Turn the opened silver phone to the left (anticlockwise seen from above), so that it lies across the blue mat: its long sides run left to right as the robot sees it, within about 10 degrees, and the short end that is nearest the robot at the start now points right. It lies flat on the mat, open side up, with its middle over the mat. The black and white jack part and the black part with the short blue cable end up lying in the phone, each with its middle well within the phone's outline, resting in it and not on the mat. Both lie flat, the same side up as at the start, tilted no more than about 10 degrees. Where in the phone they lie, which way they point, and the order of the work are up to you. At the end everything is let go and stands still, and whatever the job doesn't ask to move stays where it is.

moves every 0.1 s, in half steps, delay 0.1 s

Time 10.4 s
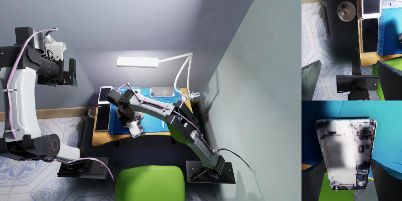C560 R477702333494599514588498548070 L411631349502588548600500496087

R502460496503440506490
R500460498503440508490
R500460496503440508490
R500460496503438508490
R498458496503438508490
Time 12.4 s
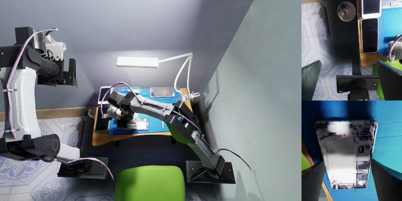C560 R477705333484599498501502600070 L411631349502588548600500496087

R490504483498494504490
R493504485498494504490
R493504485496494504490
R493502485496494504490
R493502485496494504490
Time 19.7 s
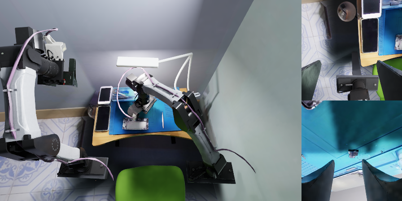C560 R498701361505600497417506555042 L411631349502588548600500496087

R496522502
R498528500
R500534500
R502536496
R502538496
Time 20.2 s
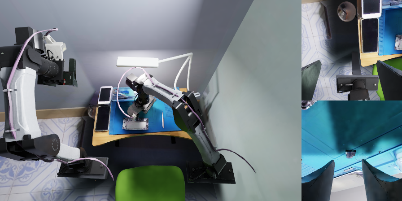C560 R498701362504600498416505555042 L411631349502588548600500496087

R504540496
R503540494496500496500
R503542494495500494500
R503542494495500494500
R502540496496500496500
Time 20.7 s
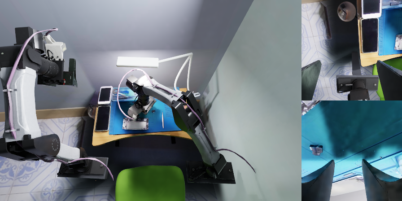C560 R498704362504600498416504555042 L411631349502588548600500496087

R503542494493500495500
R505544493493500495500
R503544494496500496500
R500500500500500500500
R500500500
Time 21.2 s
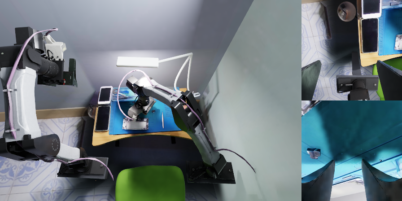C560 R498706362503600499416504555041 L411631349502588548600500496087

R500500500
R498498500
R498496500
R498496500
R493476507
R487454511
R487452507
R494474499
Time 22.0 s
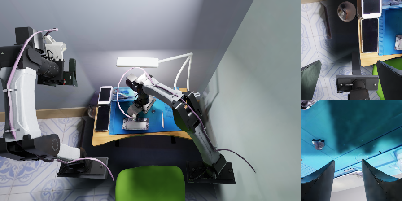C560 R497700362504600499416504555041 L411631349502588548600500496087

R514486475
R522478462
R520474460
R511474467507502507500
R511486469505504506500
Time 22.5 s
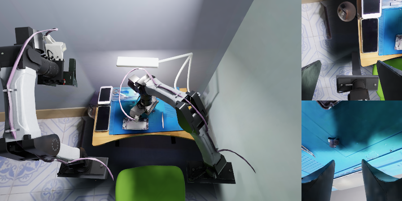C560 R502699358505600497416506555041 L411631349502588548600500496087

R504492476
R500496480
R498496484
R500496482
R498494482
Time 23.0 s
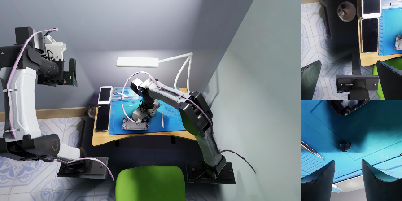C560 R505700354505600497417505555041 L411631349502588548600500496087

R496494482
R496494482
R495492486
R493488491
R491486493
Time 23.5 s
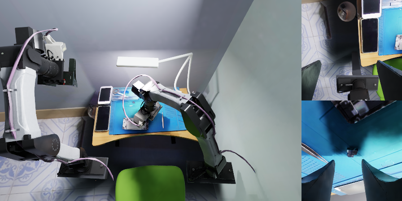C560 R506702352505600497417506555041 L411631349502588548600500496087

R491486495
R489486495
R489486495
R489486495
R489486495
R489486495
R489484495
R492488497
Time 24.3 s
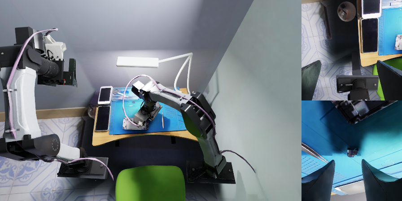C560 R506702352504600498417505555041 L411631349502588548600500496087

R496492498
R498496498
R498496498
R498496498
R498496498
R498498498
hold
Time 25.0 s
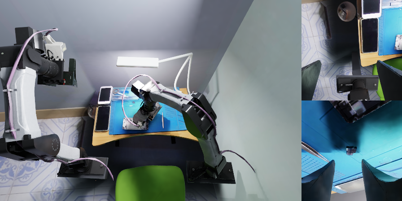C560 R505700352503600499417504556041 L411631349502588548600500496087

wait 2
R495504494498506498500
R495508490496514496500
R493510489495516494500
R493514495496514496500
R494524501496508496500
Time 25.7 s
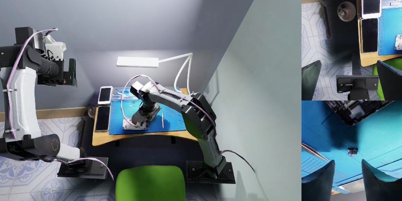C560 R505700350504600498420504559041 L411631349502588548600500496087

R496530504496504496500
R498534502496502496500
R498540502496502496500
R500542500495502494500
R506548495493502493500
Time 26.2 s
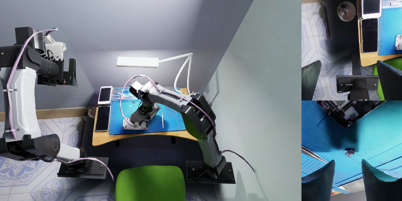C560 R504700351502600500422502562041 L411631349502588548600500496087

R508552495491500493500
R507552493491500493500
R507552493491500493500
R507552493491500493500
R509552493491500493500
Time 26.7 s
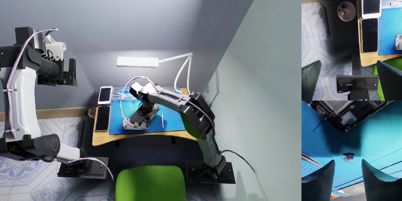C560 R503703351502600500422502562041 L411631349502588548600500496087

R509554493491500493500
R509554493491500493500
R509552493491500493500
R509552491491500493500
R500500500500500500500
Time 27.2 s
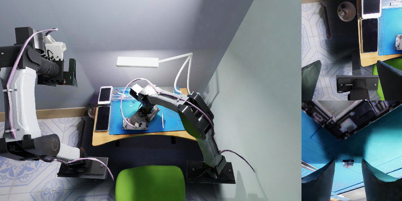C560 R503706351502600500422502562041 L411631349502588548600500496087

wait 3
R500504500500500500492
R500506500500500500492
R502506500500500500468
R502506500498500498472
R502506500498500498485
